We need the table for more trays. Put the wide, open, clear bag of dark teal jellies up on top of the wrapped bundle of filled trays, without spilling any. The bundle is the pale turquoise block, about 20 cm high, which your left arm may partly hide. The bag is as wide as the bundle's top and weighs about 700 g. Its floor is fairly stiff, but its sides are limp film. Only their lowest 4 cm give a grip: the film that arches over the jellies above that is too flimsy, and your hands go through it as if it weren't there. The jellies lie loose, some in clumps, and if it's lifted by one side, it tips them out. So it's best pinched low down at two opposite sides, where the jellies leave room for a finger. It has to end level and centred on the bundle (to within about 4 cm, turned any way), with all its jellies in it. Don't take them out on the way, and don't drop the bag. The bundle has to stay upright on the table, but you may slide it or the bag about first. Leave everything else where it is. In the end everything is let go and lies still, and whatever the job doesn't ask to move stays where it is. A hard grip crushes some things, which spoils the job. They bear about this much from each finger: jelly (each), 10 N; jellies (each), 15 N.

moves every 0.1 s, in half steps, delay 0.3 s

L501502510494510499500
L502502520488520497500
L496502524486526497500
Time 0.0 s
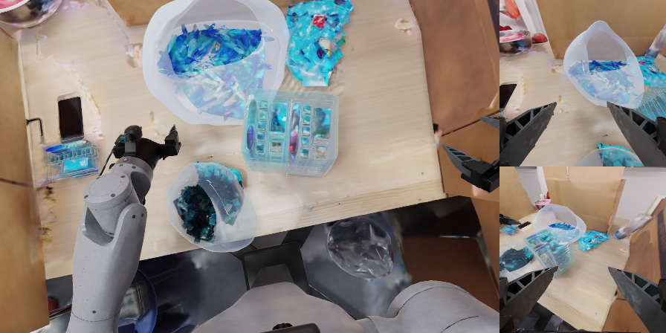C575 R583632299455557568582498557082e601605179 L431667319498560580600498503083e413648195

L496504520486528497500e416430546
L493508513484530502500e412416543
L489512507484532506500
L492514501486530501500
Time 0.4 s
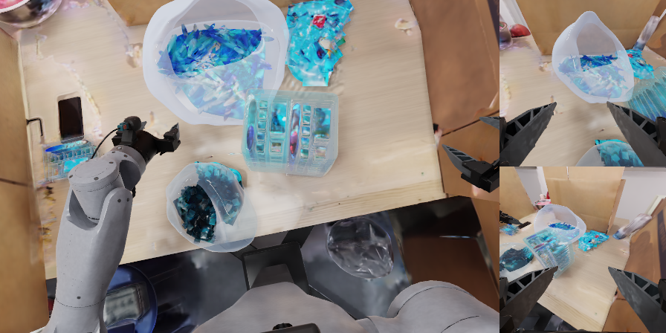C575 R583632299455557568582498557082e601605179 L434669322513567573599494488083e406644201

L492518497486530501500e455430534
L493520491486532503500e459430534
L491520487486532505500
L494522482486532505500
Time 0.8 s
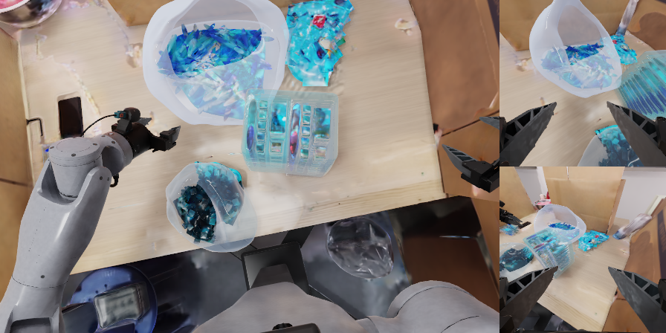C575 R583632299455557568582498557082e601605179 L435671322530574560593490465083e393630209

L498524478488532503500
L498526474488530503500
L497528468488530505500
L501530464488532505500e494476523
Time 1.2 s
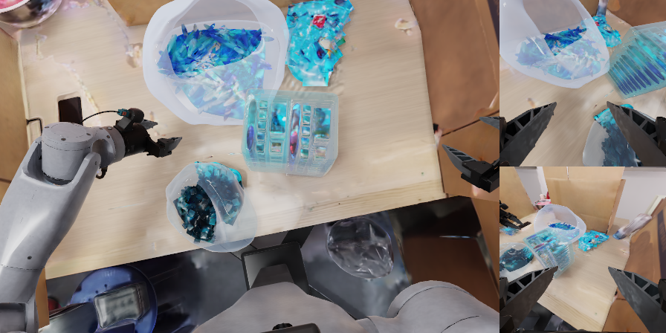C575 R583632299455557568582498557082e601605179 L435676318542580543582487444083e388620216

L502532460488534503500e496480522
L498530462490530505500
L499526468494522505500
L503520472494518503500
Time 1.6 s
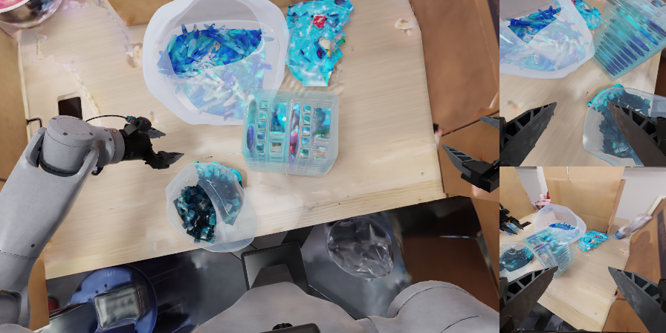C575 R583632299455557568582498557082e601605179 L436682310549584525566483427083e387616220

L502514482496512500500
L501510488498510500500
L501512486498510502500
L501510488498508502500
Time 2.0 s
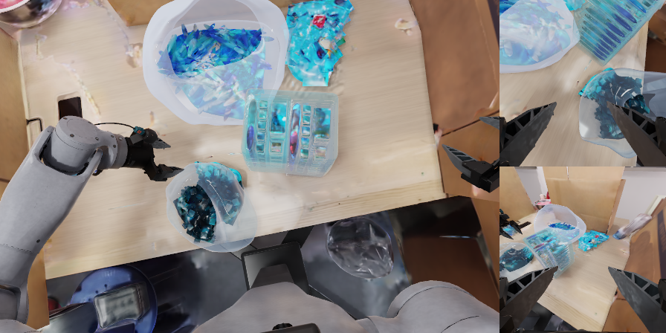C575 R583632299455557568582498557082e601605179 L437687304550586513554481418083e387614222

L501508488498506500500
L501508490498506500500
L501510488498506500500
L501508488498508500500
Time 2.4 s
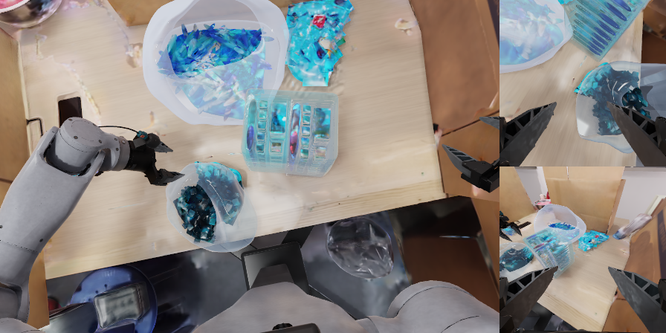C575 R583632299455557568582498557082e601605179 L437689301550586509549480415083e387614223

L499506492
hold
hold
hold
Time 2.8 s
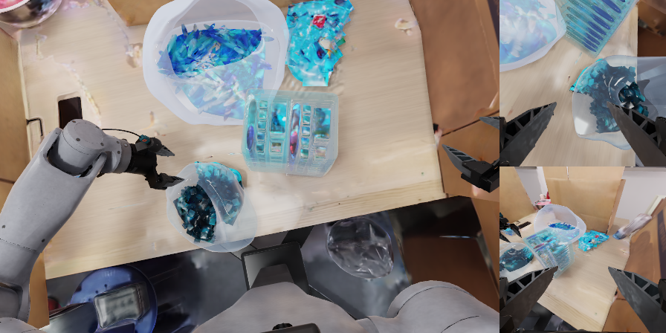C575 R583632299455557568582498557082e601605179 L437691299551586506545479413083e387614223

hold
Le493472511
Le488444521
L490500501e488432525
L492498501e493430529
L491494509e497424532
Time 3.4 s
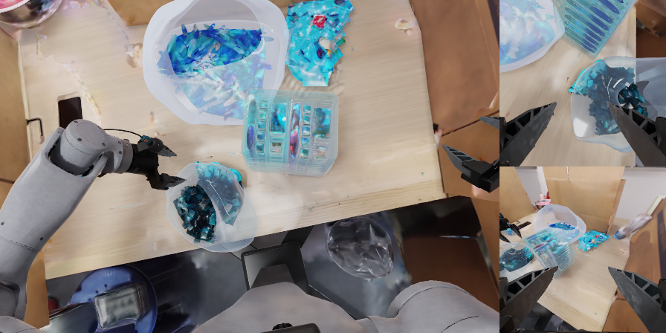C575 R583632299455557568582498557082e601605179 L438691298551586505544479413083e387612225

L494488517506494499500e501418536
L496484520506494499500e506408544
L491486515504494500500e513396553
L487488515504492500500e522382562
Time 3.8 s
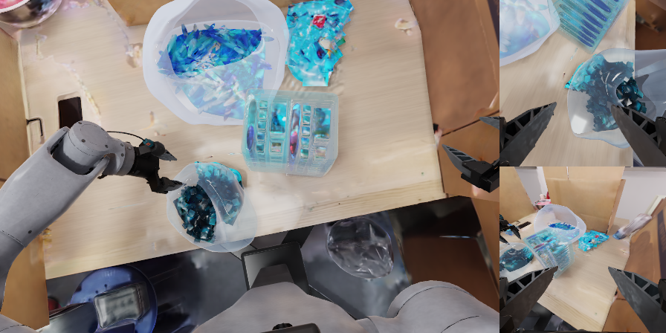C575 R583632299455557568582498557082e601605179 L438693296550587502543477412083e386602229

L481488516504492502500e531368569
L475486516504490502500e542358578
L468486519504488504500e555348587
L458486520505486506500e567338594
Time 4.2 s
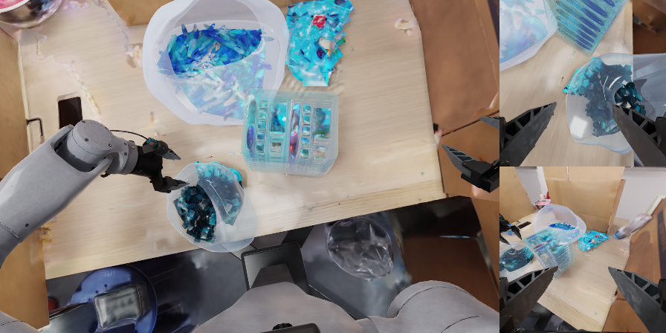C575 R583632299455557568582498557082e601605179 L441693296551586501540477411083e386597233

L448484523507484507500e562348582
L438482526507480509500e557358571
L428482529507478509500e552368559
L423480532509478511500e545378548
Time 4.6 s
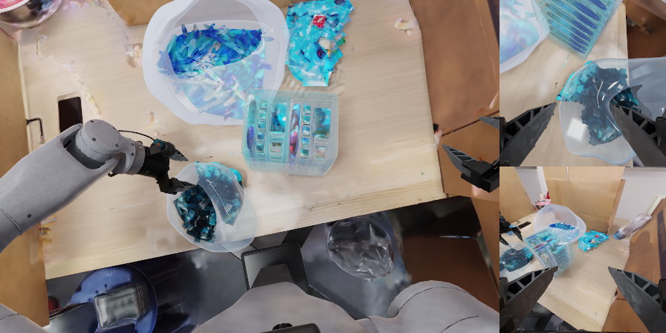C575 R583632299455557568582498557082e601605179 L446693295554584498536475410083e389592239

L417480536509476511500e540390538
L417478536509476513500e533402529
L417478538509476513500
L421478538509476511500
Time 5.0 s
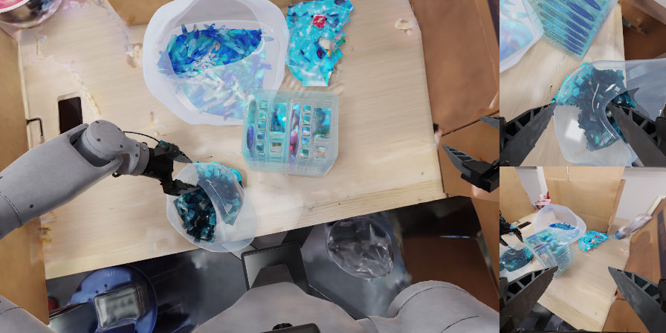C575 R583632299455557568582498557082e601605179 L448694294555584496534473410083e391587243

L439480534509478507500e519440510
L451482531509482505500e521442514
L445482531509482507500
L443480534509480507500
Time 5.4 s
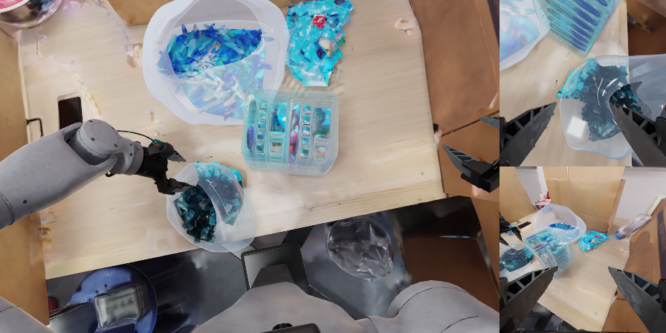C575 R583632299455557568582498557082e601605179 L444693295553585498537475411083e393582245

L445480533509480505500
L458484524507486505500
L467492513505492506500
L480498502
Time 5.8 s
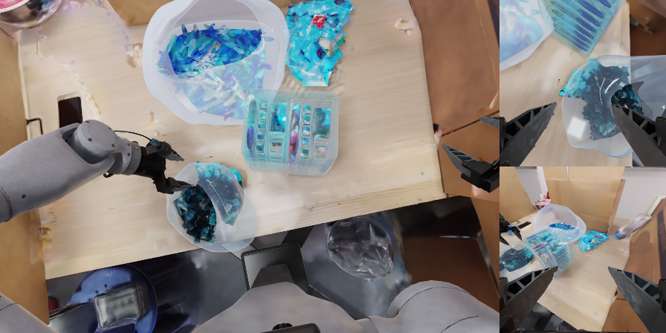C575 R583632299455557568582498557082e601605179 L442692296552585501540476412083e395578247

L488500501
L494500501
L496500502
hold
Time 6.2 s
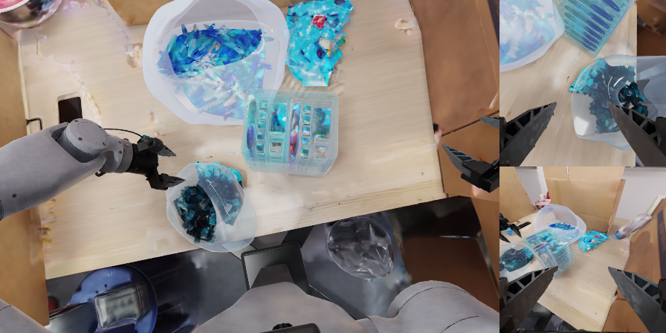C575 R583632299455557568582498557082e601605179 L438691298550586505544479413083e395576247

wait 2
R498500502e502500502
R491500509500498500500e509496509
R480498520502494500500e518492520
R467500529502490498500e527488532
R457502536500488498500e534486543
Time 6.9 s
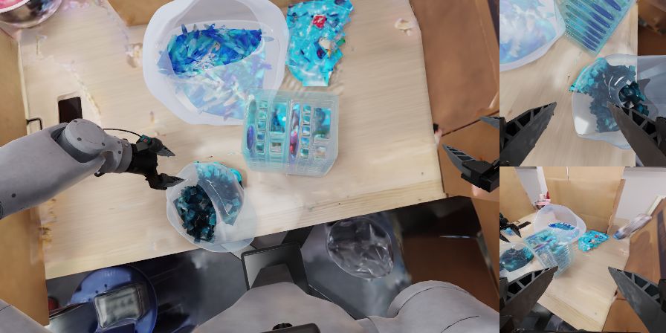C575 R582632300455557568582497557082e601604180 L437691299550586505545479413083e395575247

R444502544500486498500e539482554
R432506547500484498500e542478564
R418510548500482498500e544476576
R404514545498480498500e543474588
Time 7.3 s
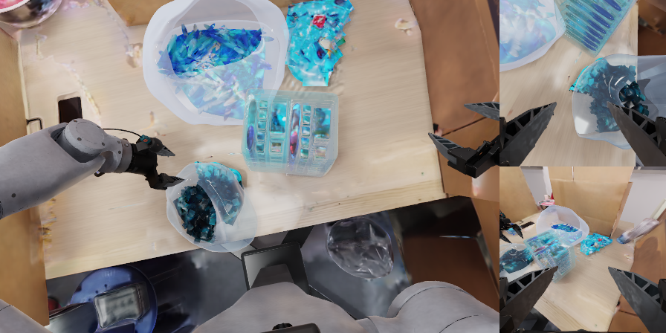C575 R576631306451556566579496562082e606602187 L437691299550587505545480413083e395575247

R391520541496478498500e538474599
R381526534496478498500e533474609
R370532527494476499500e523474618
R361540513492476497500e514474627
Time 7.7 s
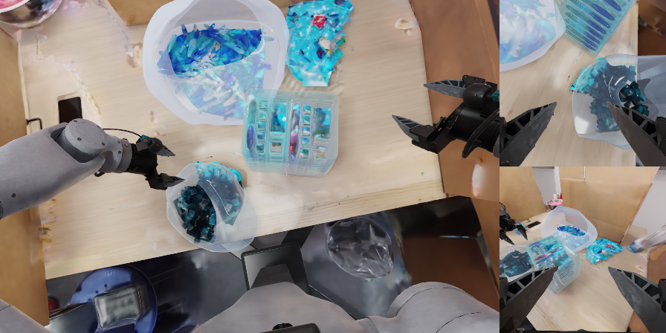C575 R560633316445557561572496570082e615598202 L437691299550587505545480413083e395575247

R358548502492476497500e503478634
R352554484489474495500e489482636
R352562468487476493500e475486639
R355568452487476493500e461490636
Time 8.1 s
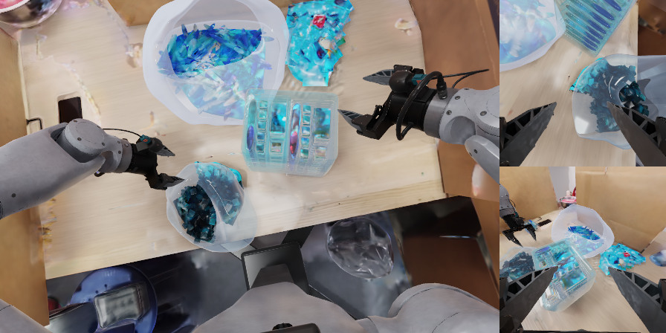C575 R535639322438560551562498579082e618593226 L437691299550587505545480413083e395575247

R359572435485474491500e447494634
R368568426487474487500e434496629
R377570413489476487500e421502622
R392576400489476485500e412508609
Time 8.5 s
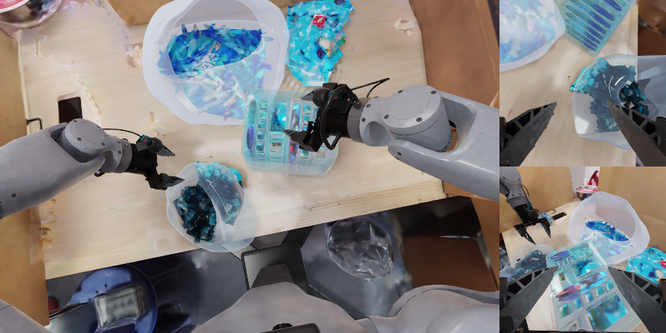C575 R507652316434566536550502587082e613590252 L437691299550587505545480413083e395575247

R405574389488476483500e405512598
R416570383490478483500e400514586
R500500500500500500500
R500500500500500500500
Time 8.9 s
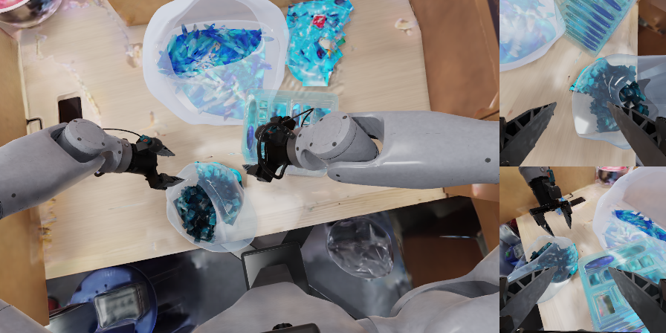C575 R487664303436573523539505592082e600590274 L437691299550587505545480413083e395575247

R535500525498508500500
R524500520
R509502507
R502502504
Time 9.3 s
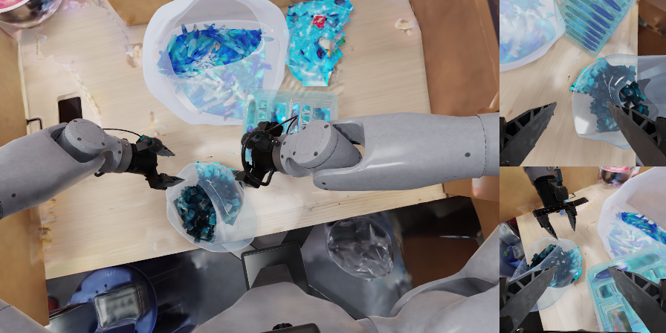C575 R482665301437574524539502592082e595591278 L437691299550587505545480413083e395575247

hold
hold
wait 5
R500490496
R499478490500498498500
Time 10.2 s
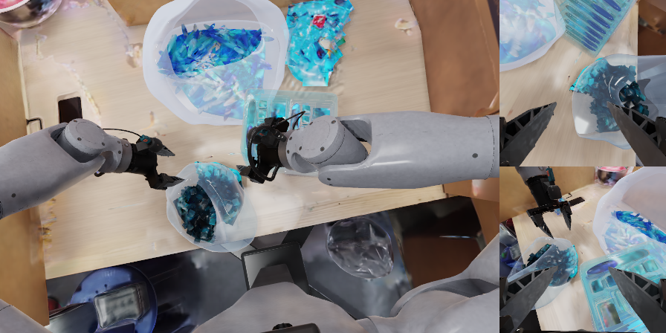C575 R484665303438574526540502592082e597590276 L437691299550587505545480413083e395575247

R495468488
R491468493
R491478485500498500500
R488486475
R485490471500496500500
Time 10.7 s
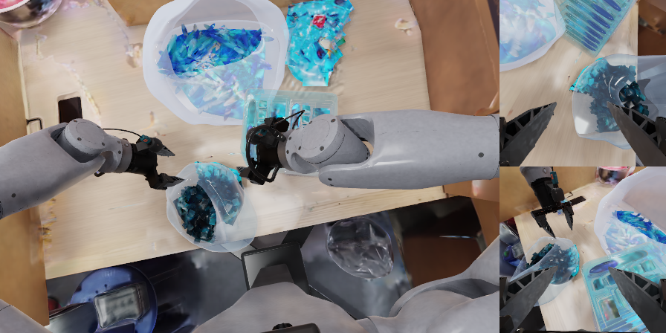C575 R484662301439575525540502592082e597589276 L437691299550587505545480413083e395575247

R485490469500494498500
R485490469
R485490471502496500500
R487494469500494498500
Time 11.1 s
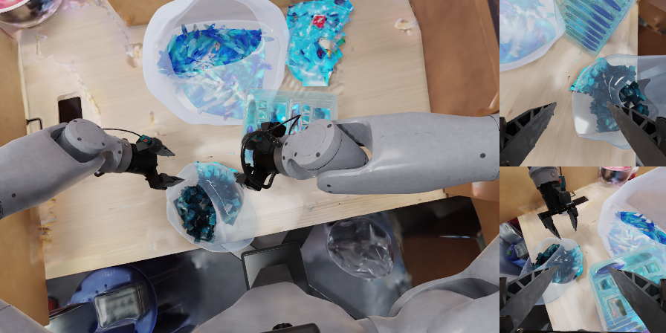C575 R482660297440576523539502592082e596588277 L437691299550587505545480413083e395575247

R487500469500494496500
R485500469500494498500
R485500467500492498500
R487502467500494496500
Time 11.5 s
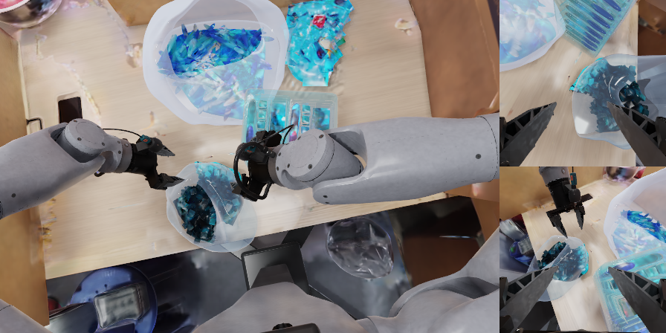C575 R481660292441578522536501593082e594588279 L437691299550587505545480413083e395575247

R487502467498494496500
R487502465498492496500
R489502473
R489506473500494498500
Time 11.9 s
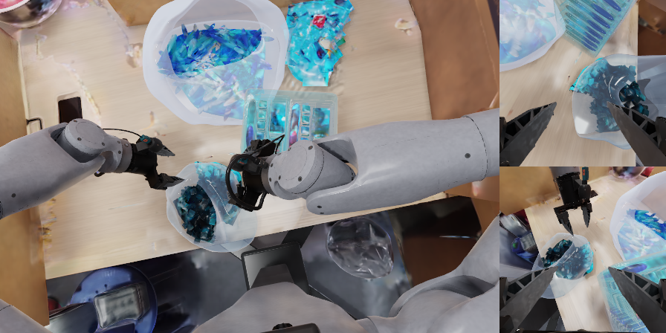C575 R478661287443580520533500594082e591588281 L437691299550587505545480413083e395575247

R489510471500494496500
R491514469498492496500
R491514467498492496500
R491514469498494496500
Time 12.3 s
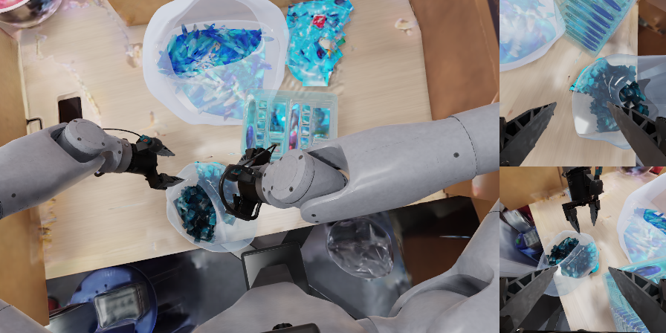C575 R477662282444581518530500596082e587588284 L437691299550587505545480413083e395575247

R489514469497492494500
R489514469497492494500
R492510479500494498500
R494514478500494498500
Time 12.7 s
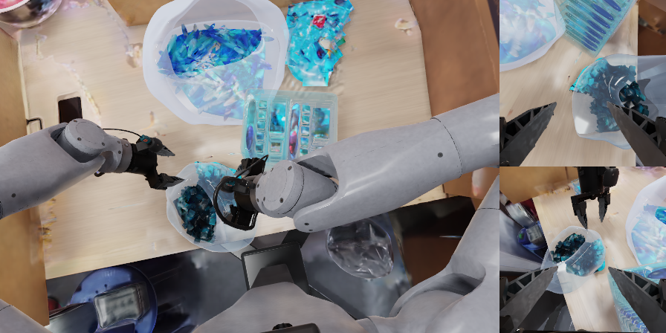C575 R475665277447583514525500597082e583589287 L437691299550587505545480413083e395575247

R494518476500494496500
R492518477498494496500
R492520477498494496500
R494520475497494494500
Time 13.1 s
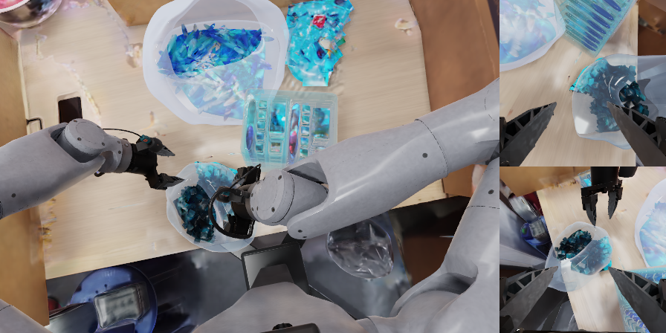C575 R474668273449585512521499598082e579590289 L437691299550587505545480413083e395575247

R494520475499494494500
R492520477500494496500
R494516478498494496500
R494516480
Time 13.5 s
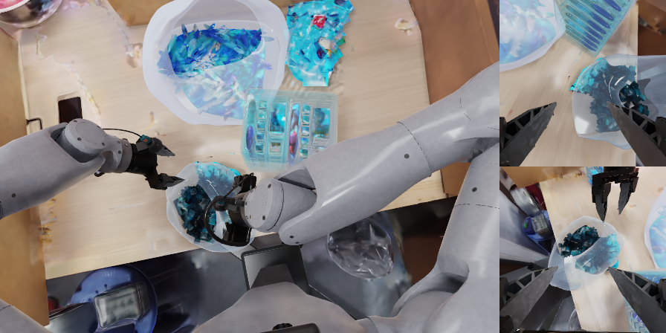C575 R473673269452587509517499599082e574592291 L437691299550587505545480413083e395575247

R494518478500496498500
R494520476498496496500
R492520477498496498500
R494520478500496498500
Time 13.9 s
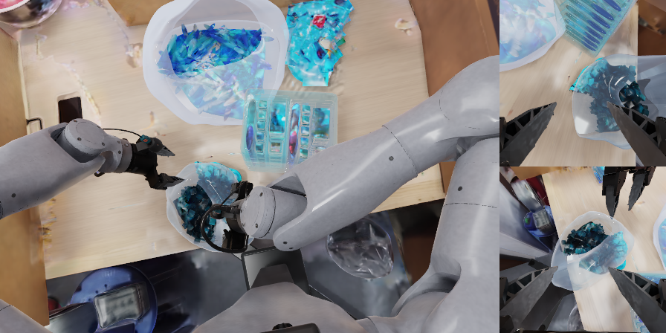C575 R472677265454588507514499599082e570594292 L437691299550587505545480413083e395575247

R494520478500496496500
R492518481498496498500
R494516480498496498500e488520501
R496510484
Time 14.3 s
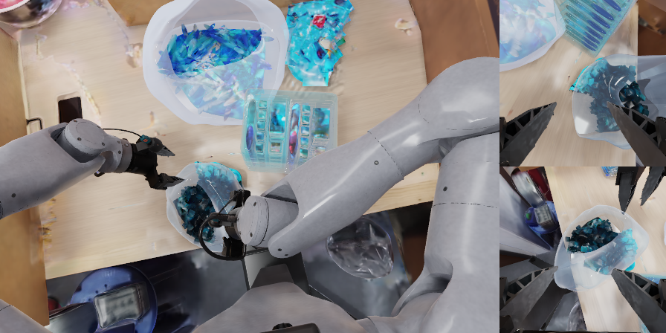C575 R472681261456590506511499599082e565597293 L437691299550587505545480413083e395575247

R495506486
R493508489
R495510486
R495508486500498500500
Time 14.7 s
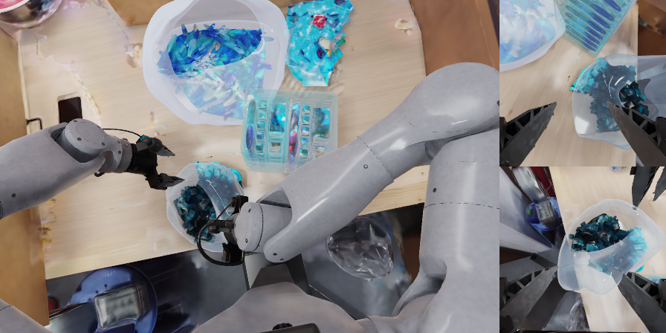C575 R471684259458590504509500600082e563600294 L437691299550587505545480413083e395575247

R495508488
R495506490
R497506490
R497506492
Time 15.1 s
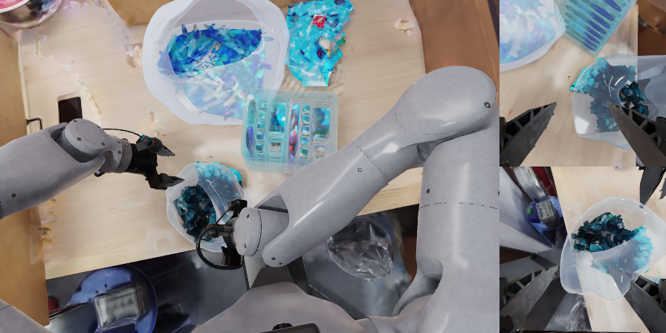C575 R470686257458591504509499600082e561602294 L437691299550587505545480413083e395575247

R497504492
R495504492
R495502492498498500500
R495502494
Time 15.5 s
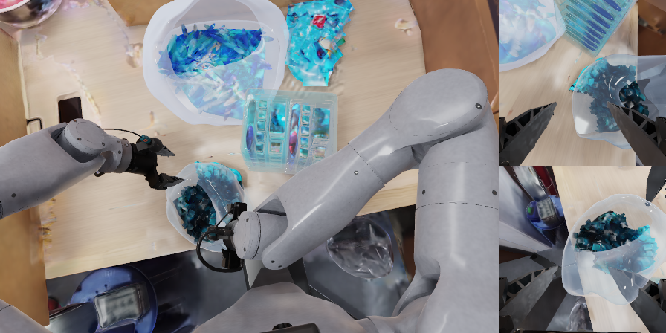C575 R470688255458591504508499600082e559603294 L437691299550587505545480413083e395575247

R495502494
R497502492
R497504492
R495502494
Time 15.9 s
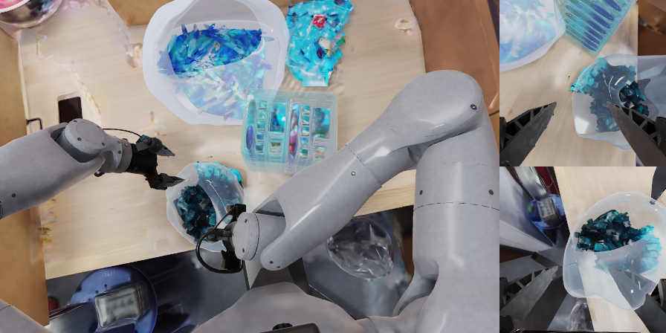C575 R470689255458591503508500600082e559604294 L437691299550587505545480413083e395575247

R495502494
R495502494
R497504492
R497502494
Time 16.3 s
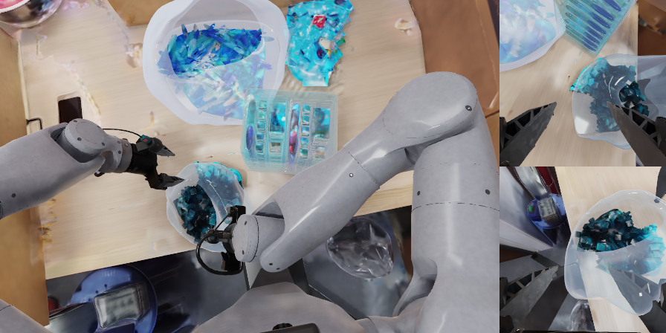C575 R470690254458591503507500600082e558605294 L437691299550587505545480413083e395575247

R498500496
R496498498
R498498498
hold
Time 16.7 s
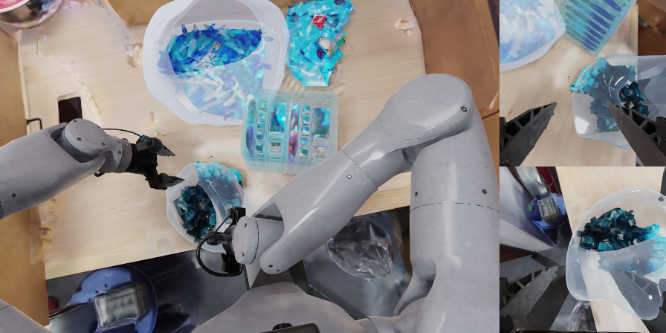C575 R470691253458591503507500600082e557606294 L437691299550587505545480413083e395575247

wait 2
R496508496500500500460 L502508498500500500460
R493518495500500498460 L506518497500500498460
R493526493500500498463 L508526497498500498462
R493530495500498500482 L508528499498500500481
R495530494500498500493 L508526499500502500493
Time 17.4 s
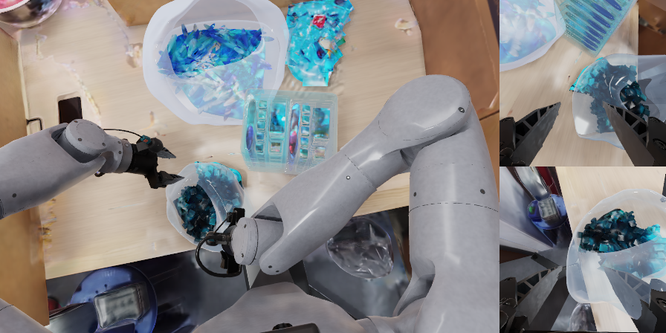C575 R469691252458591503508500600058e557607293 L437692299550586505545480413059e395576247

R500528496 L504526498
R500526496 L502526500
R500526498 L502524500
R502524498 L502522500
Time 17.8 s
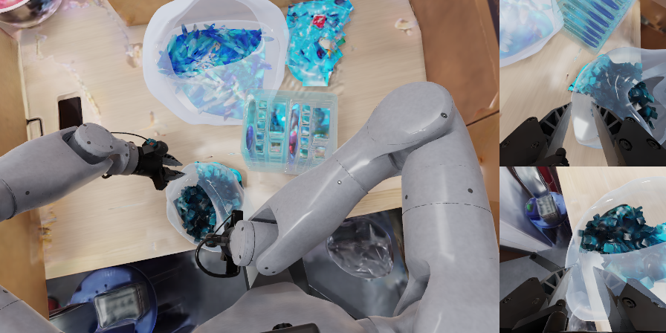C575 R467697252458591503507500600032e554610293 L439697298550586505544479413031e397579250

R502520498 L500520500
R502514498 L502512500
R500514498 L502510500
R500516498 L502512502
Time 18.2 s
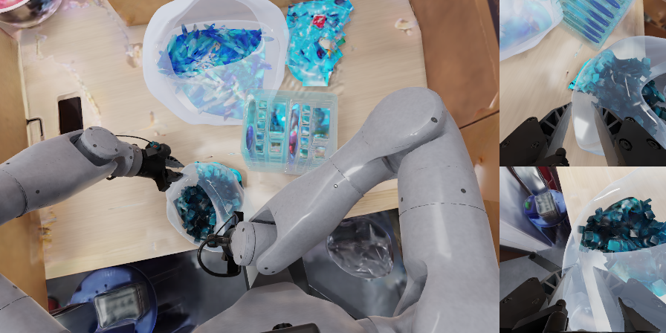C575 R467701252458591503507500600032e553612292 L439702298550586504544479413031e397582251

R502516498 L500514502
R502514498 L502512502
R500512498 L502512500
R500512500 L502510500
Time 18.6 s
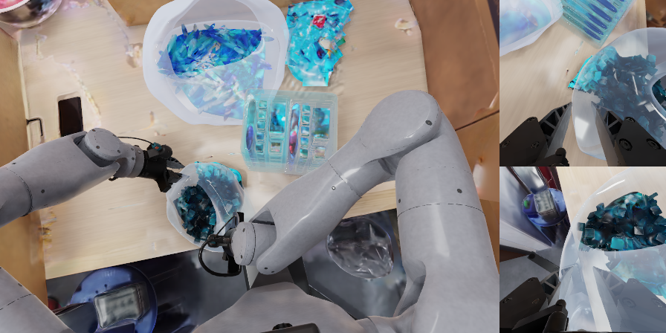C575 R467704251458591503507500600032e553613292 L439704298550586504544479413031e398584252

R502510500 L500510500
R502510500 L502508502
R500508498 L502508502
R500506498 L502504502
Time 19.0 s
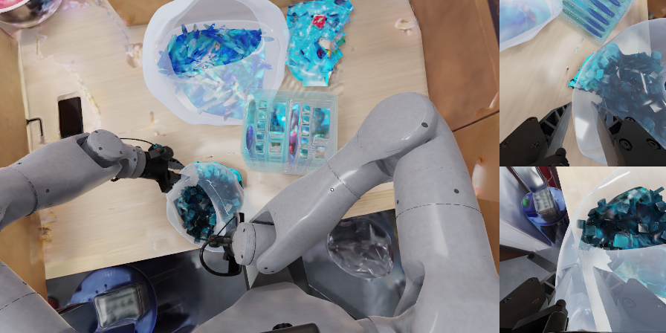C575 R467706251458591503507500600032e552614291 L439706298550586504544479413031e399586253

R500506498 L500504500
R502508500 L500504502
R502508498 L502506502
R502508498 L502506502
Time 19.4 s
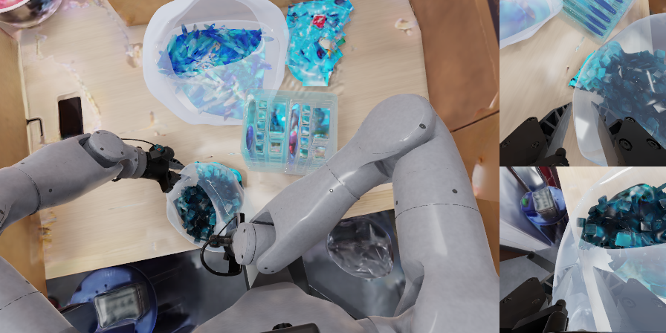C575 R467707251458591503507500600032e552615291 L439707298550586504544479413031e399587253

R500508500 L502508500
R500508500 L502508500
R500508500 L502506500
R502510498 L500506502
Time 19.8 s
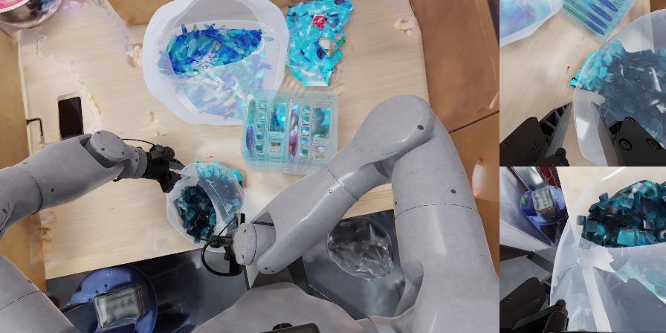C575 R467708251458591503507500600032e552616291 L439709298550586504544479413031e399588254

R502508498 L500506502
R500506498 L502504500
hold
hold
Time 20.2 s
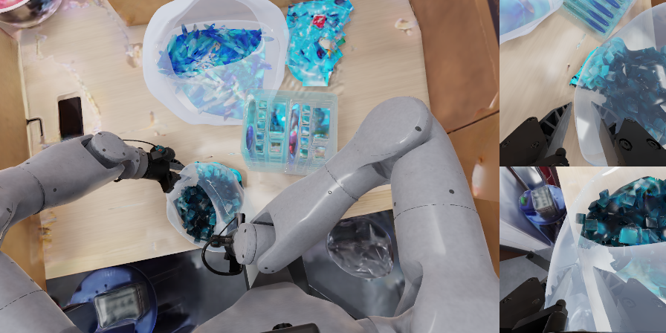C575 R467710251458591503507500600032e552616291 L438710299550586504544479413031e399588254

hold
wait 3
R502500500500500500469 L500500502500500500469
R502500500500500500469 L500500500500500500469
R500500500500500500484 L500500500500500500484
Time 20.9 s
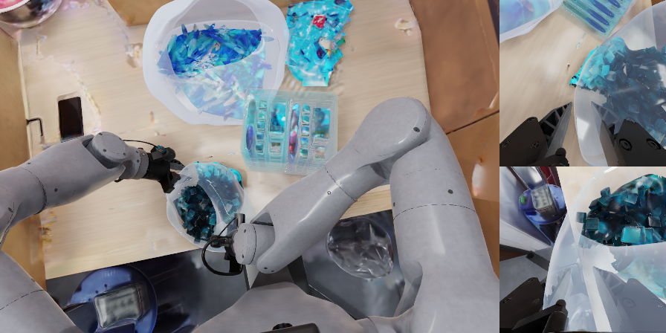C575 R467710251458591503507500600032e551617291 L439710298550586504544479413031e400589254

L502500496
R498500504
R500500504
R500492504 L502492496
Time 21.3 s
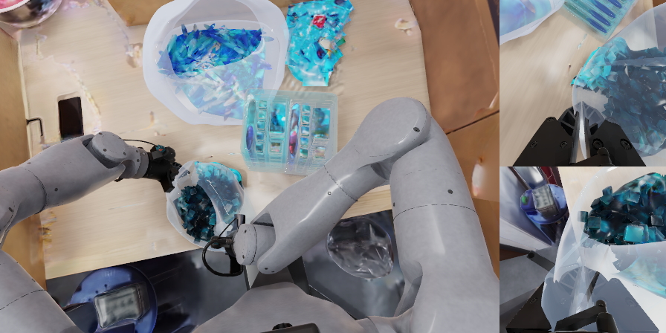C575 R468710250458591502507500600003e551617291 L438710299550586505544479413002e400589254

R498484504 L502484498
R496472504 L500476498
R497466506 L498472500
R497472506 L500476500
R497474506 L500476500
